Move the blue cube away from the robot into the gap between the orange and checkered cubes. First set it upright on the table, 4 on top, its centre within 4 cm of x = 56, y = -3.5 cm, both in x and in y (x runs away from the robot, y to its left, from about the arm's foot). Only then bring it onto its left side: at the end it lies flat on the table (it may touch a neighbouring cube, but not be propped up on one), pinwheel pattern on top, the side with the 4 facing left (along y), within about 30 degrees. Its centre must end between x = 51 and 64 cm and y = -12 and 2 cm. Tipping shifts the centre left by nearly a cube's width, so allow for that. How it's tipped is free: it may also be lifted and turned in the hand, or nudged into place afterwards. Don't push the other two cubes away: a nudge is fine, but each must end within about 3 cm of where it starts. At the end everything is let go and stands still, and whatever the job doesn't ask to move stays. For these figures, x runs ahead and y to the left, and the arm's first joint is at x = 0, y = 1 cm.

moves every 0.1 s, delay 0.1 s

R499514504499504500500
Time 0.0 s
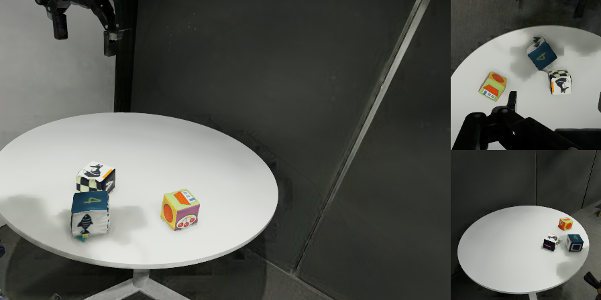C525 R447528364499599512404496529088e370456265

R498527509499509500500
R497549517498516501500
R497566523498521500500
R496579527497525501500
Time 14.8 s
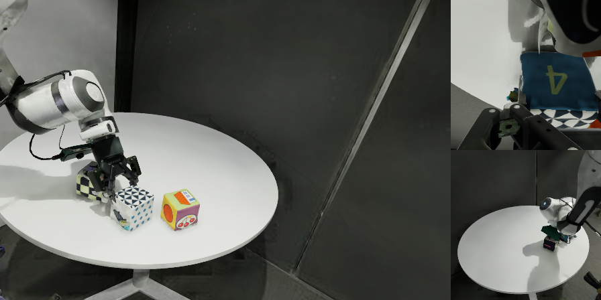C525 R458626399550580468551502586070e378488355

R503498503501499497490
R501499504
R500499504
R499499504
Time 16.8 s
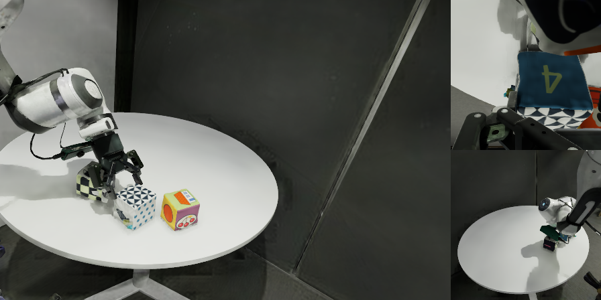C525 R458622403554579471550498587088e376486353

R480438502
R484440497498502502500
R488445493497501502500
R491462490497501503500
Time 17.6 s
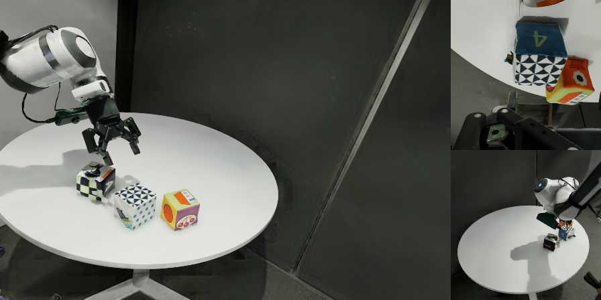C525 R454602406554579471551497586088e375475343

R495495492496500501500
R495495494
R495495497
R497497498
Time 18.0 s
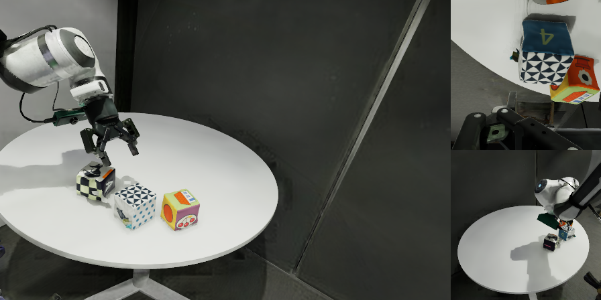C525 R453601405554578469551500586088e375474343

R499499499
hold
hold
hold
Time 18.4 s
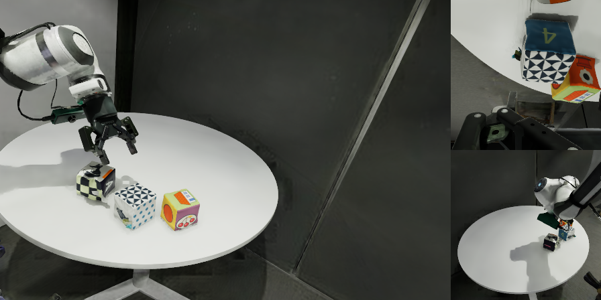C525 R452600404553578468551500586088e374474342

hold
hold
hold
hold
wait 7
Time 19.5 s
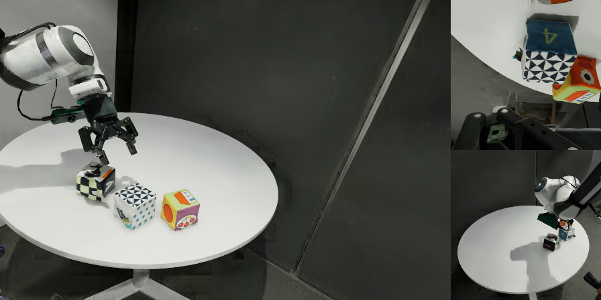C525 R452600404553578468551500586088e374474342

hold
hold
hold
hold
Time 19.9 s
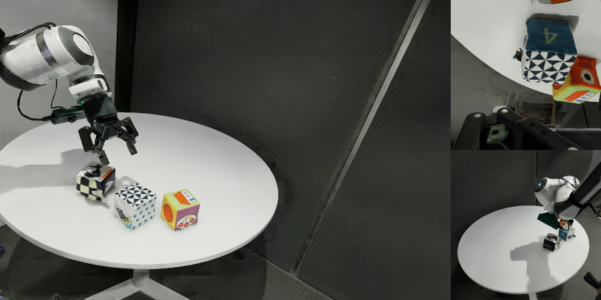C525 R452600404553579468551500586088e375474342

done
